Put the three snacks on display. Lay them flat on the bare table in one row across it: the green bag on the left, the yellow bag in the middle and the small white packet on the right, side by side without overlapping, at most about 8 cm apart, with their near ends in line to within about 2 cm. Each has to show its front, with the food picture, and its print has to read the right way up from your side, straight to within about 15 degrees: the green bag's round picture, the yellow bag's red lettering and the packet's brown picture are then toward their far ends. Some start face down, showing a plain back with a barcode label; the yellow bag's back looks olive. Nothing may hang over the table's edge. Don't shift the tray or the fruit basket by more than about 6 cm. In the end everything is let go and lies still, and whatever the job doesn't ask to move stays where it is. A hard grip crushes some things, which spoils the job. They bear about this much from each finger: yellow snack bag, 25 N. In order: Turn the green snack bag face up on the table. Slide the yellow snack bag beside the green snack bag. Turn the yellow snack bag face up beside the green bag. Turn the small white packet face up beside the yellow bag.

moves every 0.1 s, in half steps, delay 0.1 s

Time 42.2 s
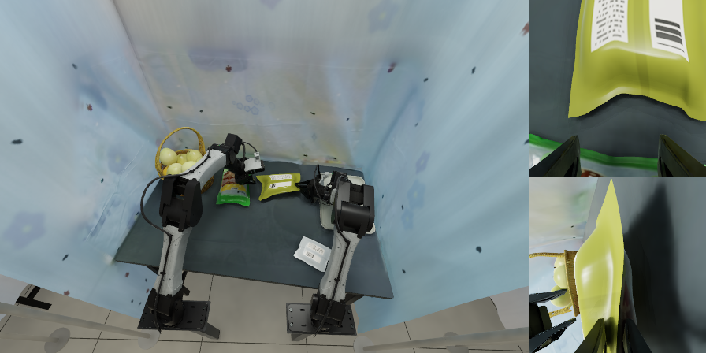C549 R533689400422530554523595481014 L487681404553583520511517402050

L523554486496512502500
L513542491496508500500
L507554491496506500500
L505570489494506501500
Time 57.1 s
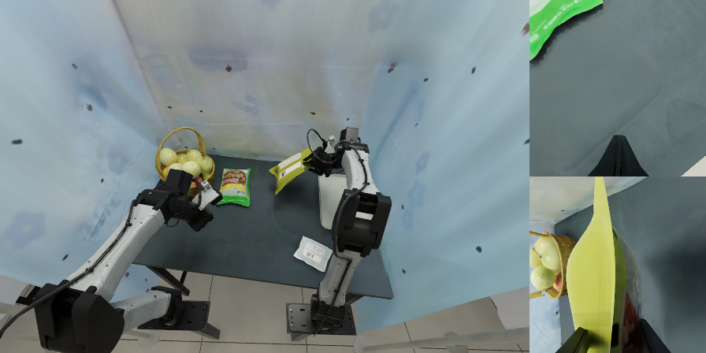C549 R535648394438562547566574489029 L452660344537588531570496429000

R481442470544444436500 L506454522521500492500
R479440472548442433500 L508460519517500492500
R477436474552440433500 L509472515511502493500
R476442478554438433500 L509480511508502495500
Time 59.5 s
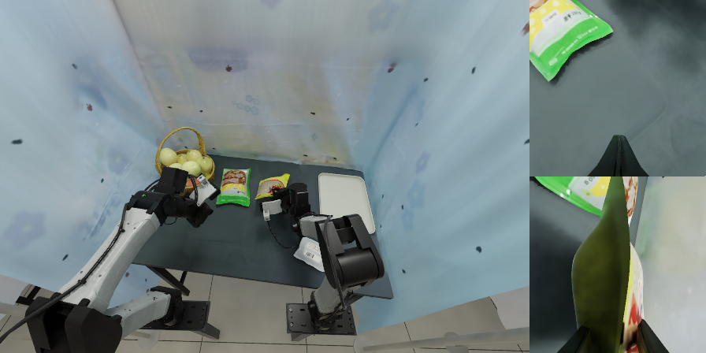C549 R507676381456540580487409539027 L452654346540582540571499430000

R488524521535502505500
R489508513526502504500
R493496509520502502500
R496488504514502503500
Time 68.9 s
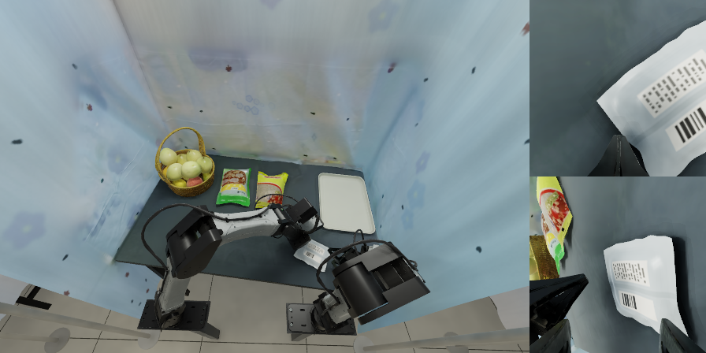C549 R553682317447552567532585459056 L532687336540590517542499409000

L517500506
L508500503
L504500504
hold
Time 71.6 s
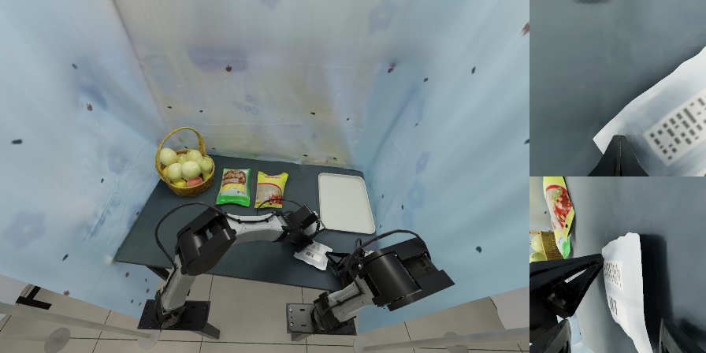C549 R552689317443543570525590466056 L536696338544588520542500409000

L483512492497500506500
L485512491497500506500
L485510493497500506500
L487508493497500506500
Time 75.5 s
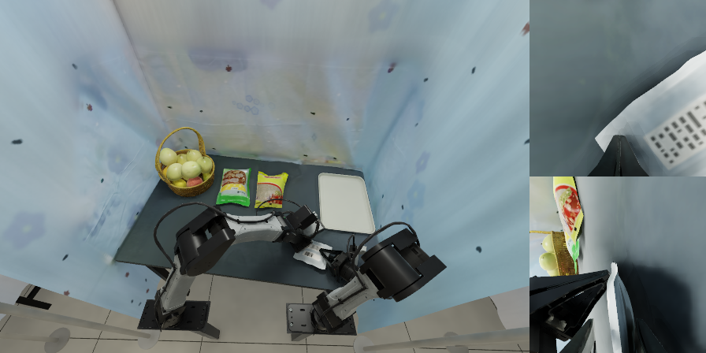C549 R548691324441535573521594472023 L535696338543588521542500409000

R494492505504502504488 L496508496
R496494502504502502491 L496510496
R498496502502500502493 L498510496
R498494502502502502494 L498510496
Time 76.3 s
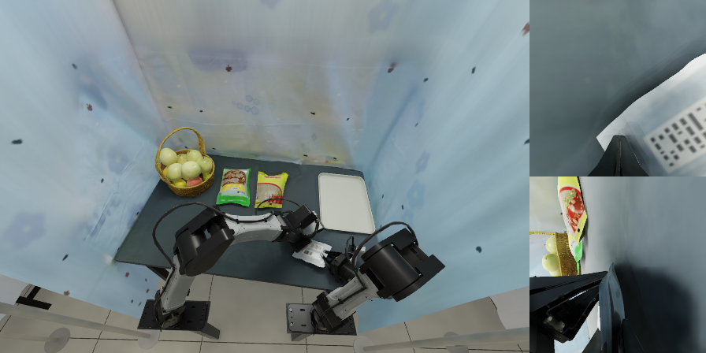C549 R547692324441533574520594474008 L535695338542588521543501410000

R500494500 L500512496
R500494500 L499512494
R500494500 L499512494
R500494500 L499512494
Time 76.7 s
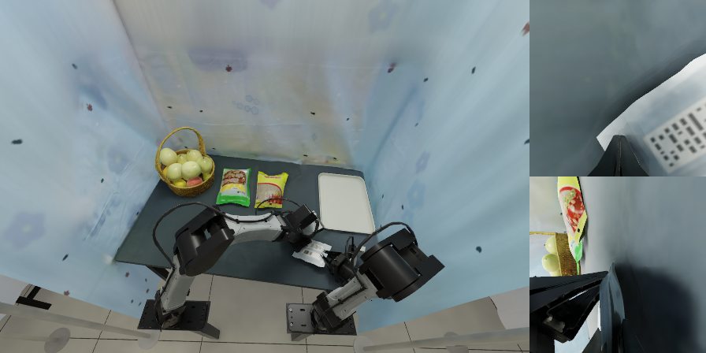C549 R547691324441533574520594474008 L535695338542588521543501410000

R500494500 L499512494
R500494500 L499512494
R500496500 L499512494
R500496500 L499512494
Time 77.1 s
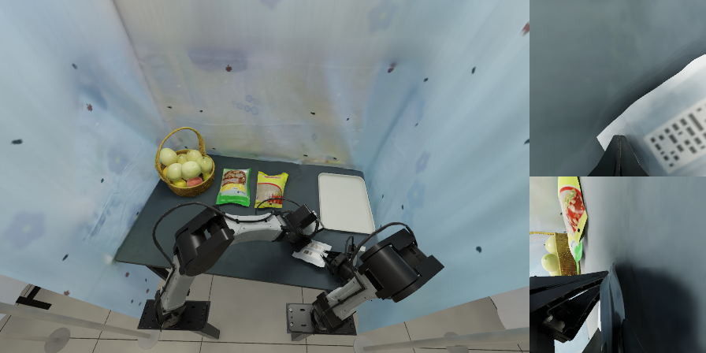C549 R547691324441533574521594474008 L535695338542588521543501410000

R500496502 L499512494
R500496500 L499512494
L499512494
L499512494
L499512494
L499512494
L499512494
L495482494
L491450495
L484426496
R507500505 L480402500
R511504507505500493500 L457382508503496492512
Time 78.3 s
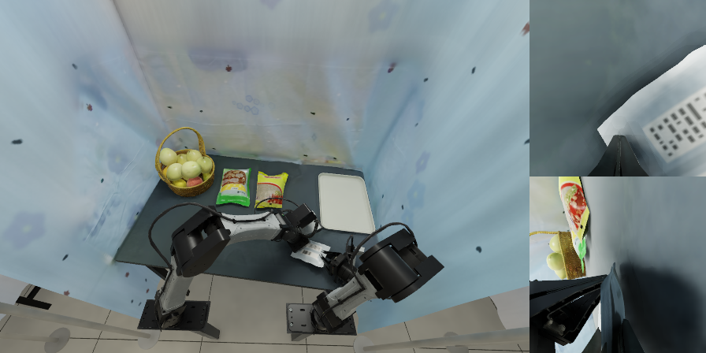C549 R545690324440532574516595472008 L530693336537591518543501410000

R510508503503498492500 L440358524508490481512
R506518497497494488500 L423344535515486472522
R503524492493492487500 L420336546521484464513
R501526492493490487500 L420344548522484462519
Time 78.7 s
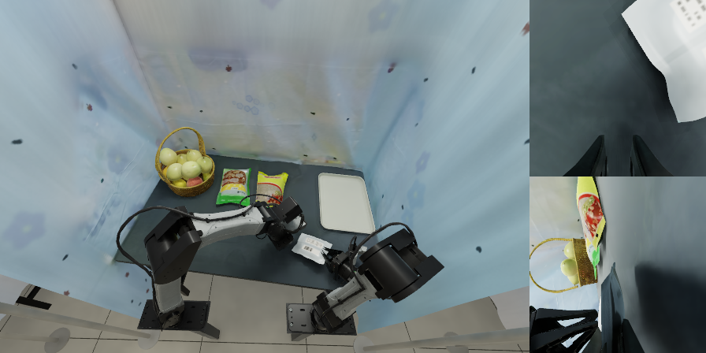C549 R547687325442526577512596477008 L512684335529594517550500413021

R501526492493492487500 L418356546523486464513
R499504492493492489500 L412370544523484468516
R497478494493492491500 L408378543525480469510
R498452500495492486500 L401388541525476471514
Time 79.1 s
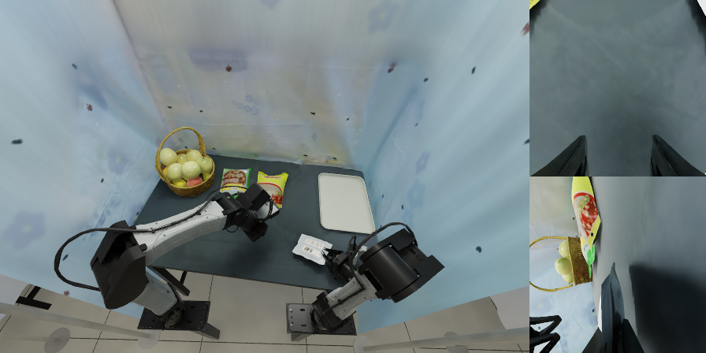C549 R547688325442529576516596476008 L490670338530593523562500422043

R493434507497490486500 L395394542528474473509
R481436514499474464500 L392400542528472475513
R476444520501462442500 L390404543530472477509
R479450528503454421500 L388406543530474479513
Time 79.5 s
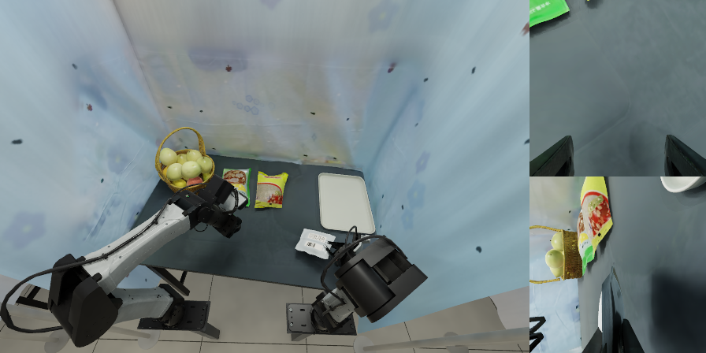C549 R548678328442536573537592484008 L467663340526591531578499437060

R487454531504454411500 L386408543532474481509
R495464535505456405500 L384408543535476485513
R504470538509458399500 L382408545535478487509
R510476543512458392500 L432418543535492491500
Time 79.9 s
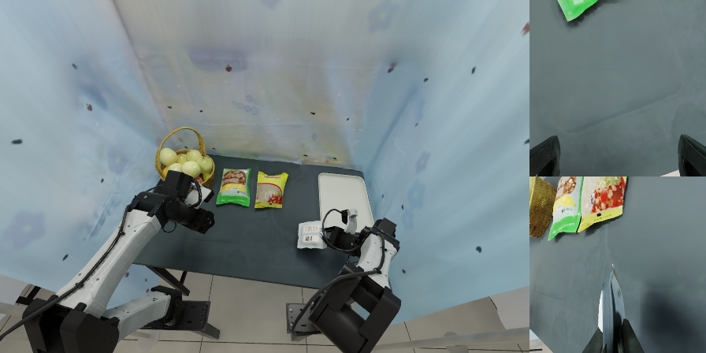C549 R543669334443557559575566508008 L443658342520591537591497458077

R517478551520458388500 L480420544537506492500
R524482562531456387500 L516418547542518494500
R531484571541454386500 L519416552544516494500
R532486585558450392500 L515414555546512494500
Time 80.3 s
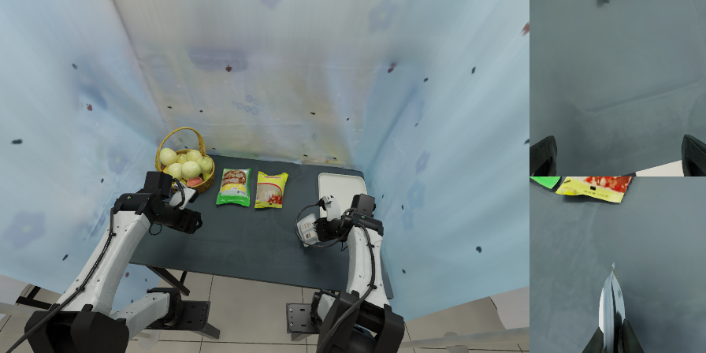C549 R539667338459577549590524536008 L435659341519592535593494464079

R532482599573446397500 L515414557546510494500
R526490608581442402500 L511422555542508496500
R516500609583438404500 L509438549536504497500
R511500615585434406500 L504462542526502498500
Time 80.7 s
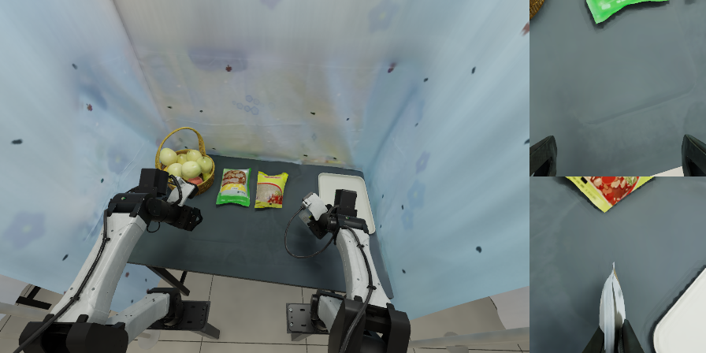C549 R538670348474576559573475564008 L436652343523587543591496459079

R508496624590432407500 L501478532518500498500
R506494624592432407500 L500484526512500501500
R500488623596430409500 L500490518508500501500
R497484615591440421500 L499494512
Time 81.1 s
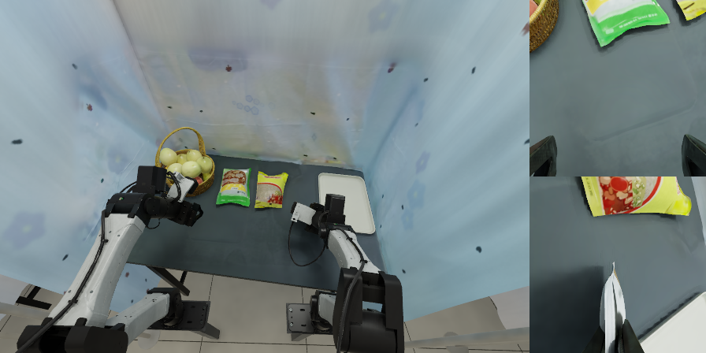C549 R538679360476566571529435570008 L437649346524584549591498458079

R492484605587450438500 L497500506
R490492585577468461500 L498502502
R488506567564484478500 L498504500
R492496543547494488500 L498504500
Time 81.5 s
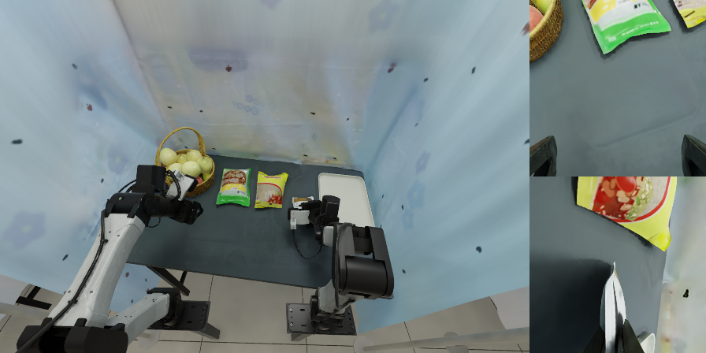C549 R537686373471550582495414550008 L437648348524582551591499458080

R496486522533500493500 L498504500
R501480508522502494500 L498504500
R501478506518502496500 L498506498
R501478508516502497500 L498506498
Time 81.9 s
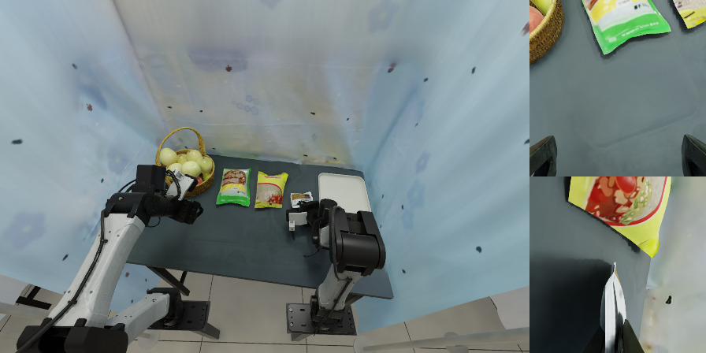C549 R536688376470542586491409541008 L437647348524582551591499458080

R501478508516502497500 L498504498
R501478508514502497500 L498504498
R503478510514504497500 L498504498
R505478510512504499500
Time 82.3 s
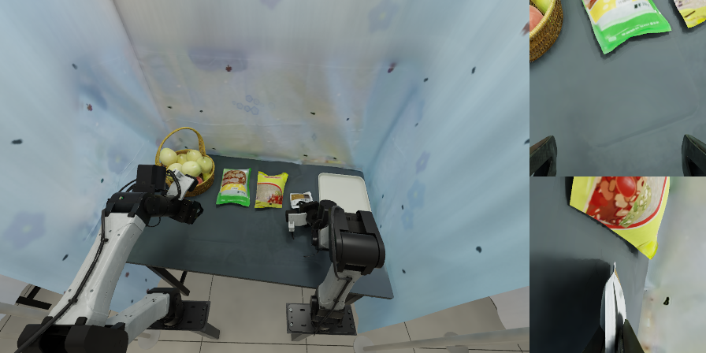C549 R535687376469540586490408539008 L437648348524583551591499458080

R507482509510504499500
R507488507506504499500
R506494503
R504500502
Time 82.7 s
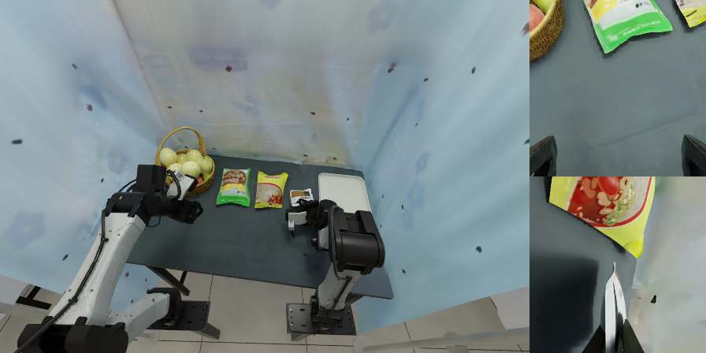C549 R535685377470536588489407534008 L437648348524583551591500458080

hold
hold
hold
hold
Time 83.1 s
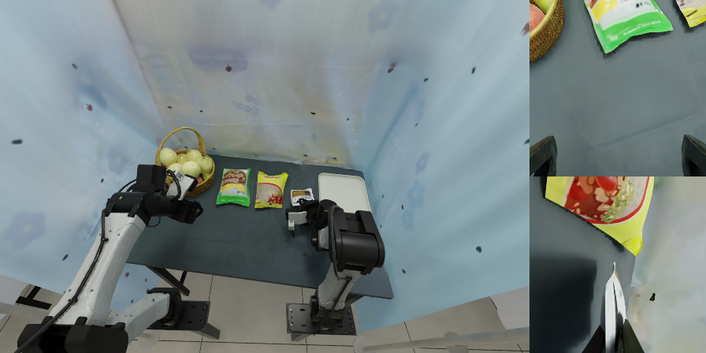C549 R536685377471535589489407534008 L437648348524583551591500458080

R502518504
R503536508
R503538510498500500505
R503524510
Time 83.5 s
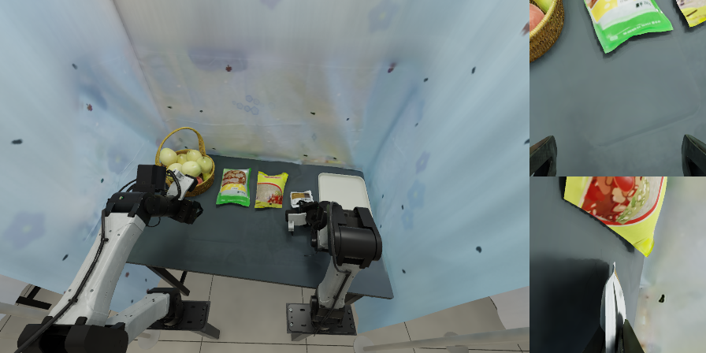C549 R536689377471537588490407535008 L437648348524583551591500458080

R503518506498500498514
R503518506494500499508
R503514506492500499517
R501512508490500497511
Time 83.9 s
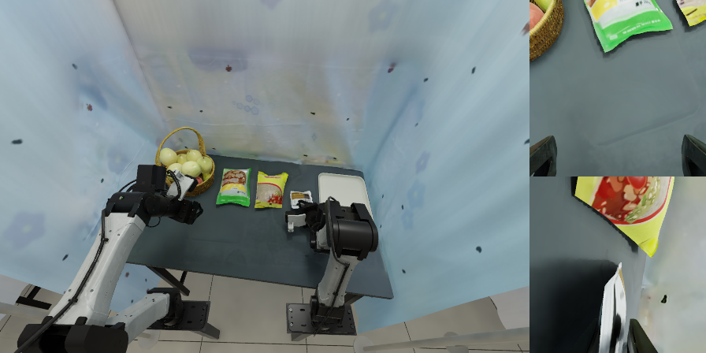C549 R536691378471536589490407534020 L437648348524583550591500458080

R501514506490500497519
R501512506488498497512
R497508490487498495507
R496504478487498495500
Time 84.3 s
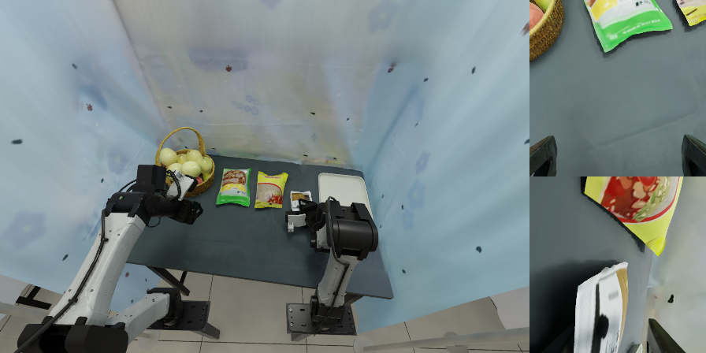C549 R536693378472539588490408538040 L437648348524583550591500458080

R495496466487498493500
R492498455485498493500
R491502449485496493500
R491506449483496494500
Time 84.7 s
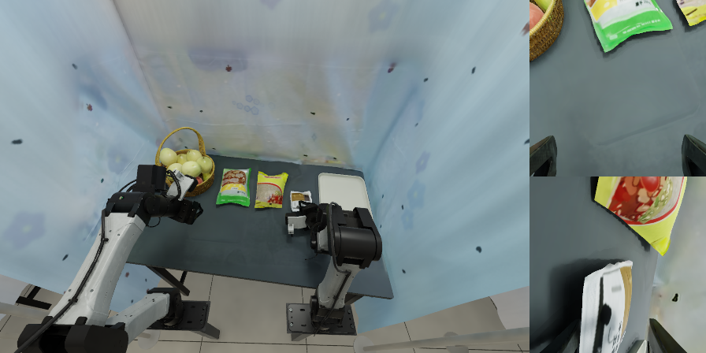C549 R536691373473543586489410541041 L437648348524583550591500458080

R494508460485496493500
R496508474489496495500
R497508484491496495500
R497512486491498495500
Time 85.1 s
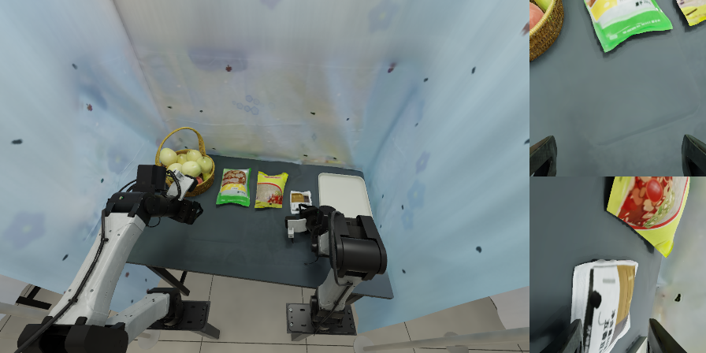C549 R535691370473545585488411544041 L437648348524583550591500458080

R497510486492498497500
R497508486494498497500
R495506488494496497500
R497506492
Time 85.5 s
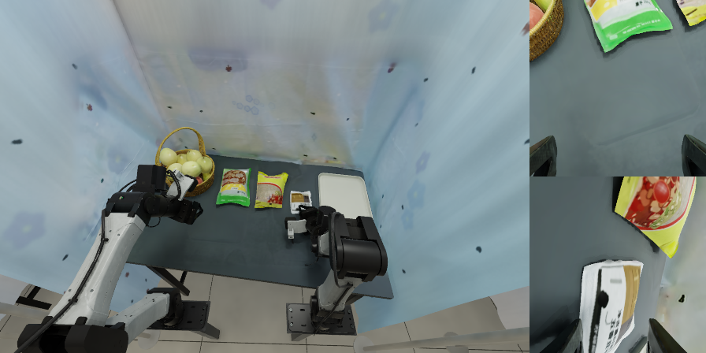C549 R535692369473547584487412545041 L437648348524583550591500458080

R498504496
hold
hold
R500496504
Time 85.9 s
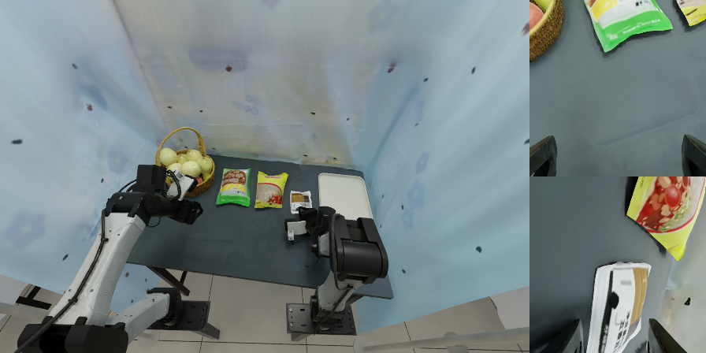C549 R535693368473550582485413548041 L437648348524583550591500458080

R500494504
R500494504
R500494504
R500496504
R500496504
R500496504
R501472490
R502448478
R506424457494504499515
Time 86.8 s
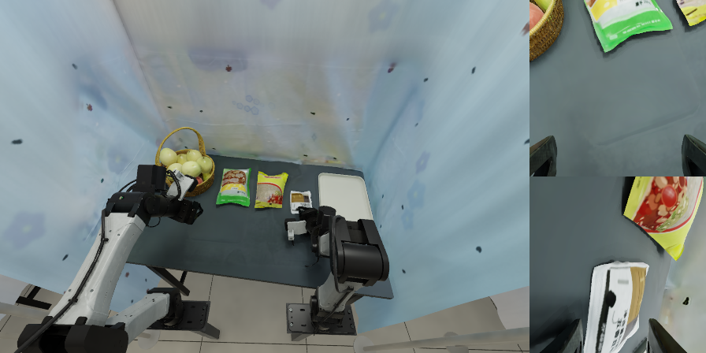C549 R535690368473548583485412546041 L437648348524583550591500458080

R510430437480506498515
R515448420462508498523
R520458416449510495515
R526462411443512493522
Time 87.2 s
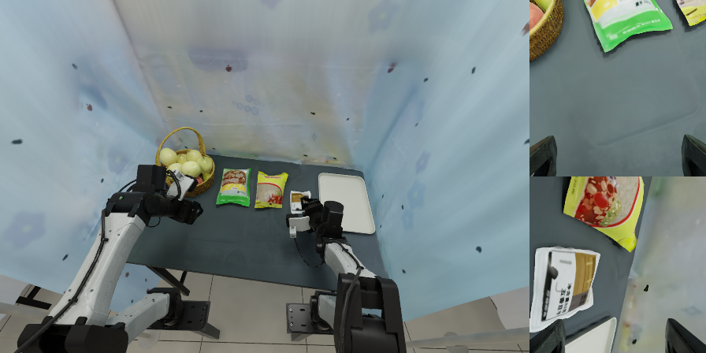C549 R535670361475546585483411543066 L437648348524583550591500458080

R525466403439514494515
R521500420447510497508
R512528441458508500500
R510548459468504501500
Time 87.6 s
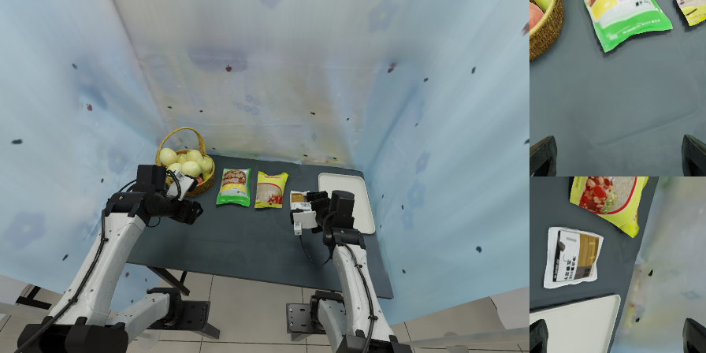C549 R538658353480560578483420557084 L437648348524583550591500458080

R508534475478504500500
R507520487488502499500
R507514493492502501500
R506508497
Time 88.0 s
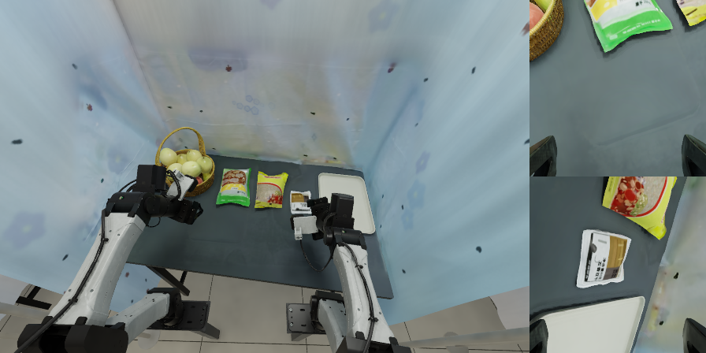C549 R538662349481567572483426565084 L437648348524583550591500458080

R504504500
hold
hold
R498496504
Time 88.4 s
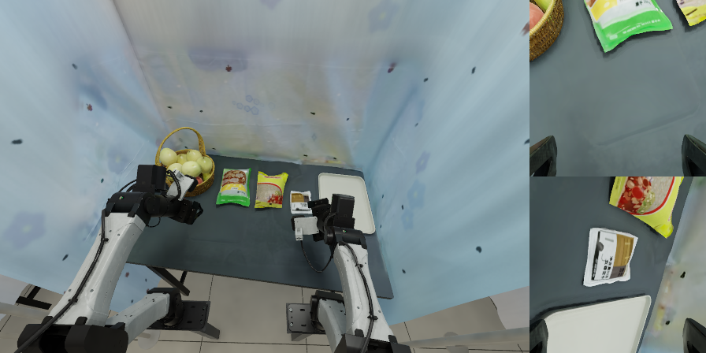C549 R539663348482569571484427567084 L437648348524583550591500458080

R498496504
R498496504
R498494502
R498494502
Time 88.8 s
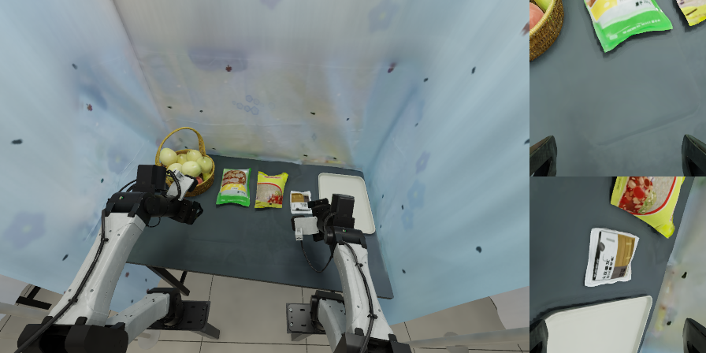C549 R539664348482569570484427567084 L437648348524583550591500458080

R498494502
R498496502
R498496502
hold
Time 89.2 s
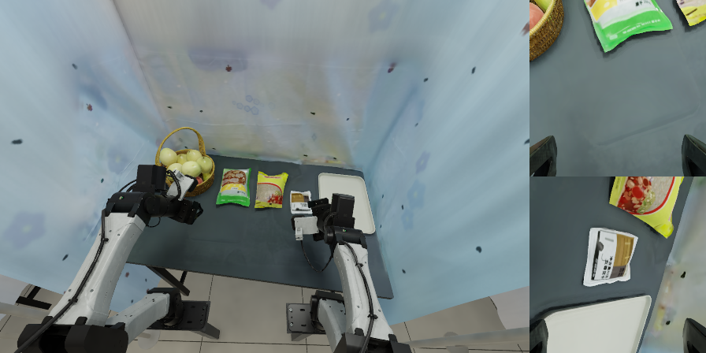C549 R539663348482569570484427567084 L437648348524583550591500458080

hold
hold
hold
hold
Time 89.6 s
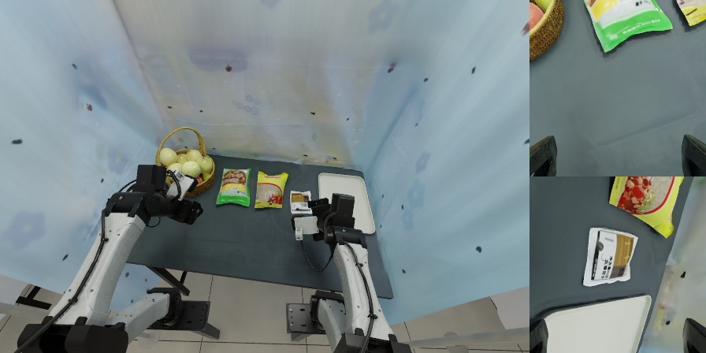C549 R539663348482569570484427567084 L437648348524583550591500458080

hold
hold
hold
hold
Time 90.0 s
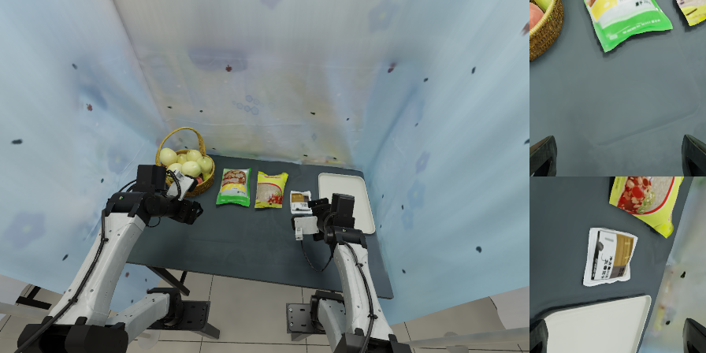C549 R539663348482569570484427567085 L437648348524583550591500458080

done
